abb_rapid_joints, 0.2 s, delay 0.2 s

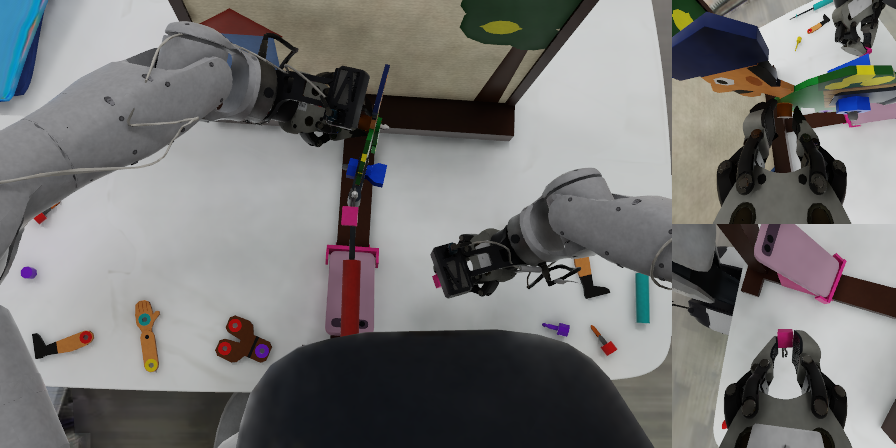R joints 12 -42 -50 -98 -46 -41 -7, 273 -139 121, -29 60 -75, 95 29 -14, 20. L joints -8 -62 29 -71 46 -37 24, 475 3 262, -2 -82 -57, -94 21 -27, 19. Camera 193 31 1072, 17 0 -99, 1 -100 0
T_ROB_R: MoveAbsJ [11.7,-42.3,-49.7,-98.0,-46.0,-40.8,-6.9], vmax, fine, tool0;
T_ROB_R: g_MoveTo 19.5;
T_ROB_L: MoveAbsJ [-8.5,-61.7,29.3,-71.4,45.9,-37.4,23.7], vmax, fine, tool0;
T_ROB_L: g_MoveTo 19.4;

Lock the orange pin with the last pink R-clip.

T_ROB_R: MoveAbsJ [10.8,-43.3,-47.8,-93.0,-27.6,-43.1,-6.5], vmax, fine, tool0;
T_ROB_R: g_MoveTo 0.0;
T_ROB_L: g_MoveTo 0.0;
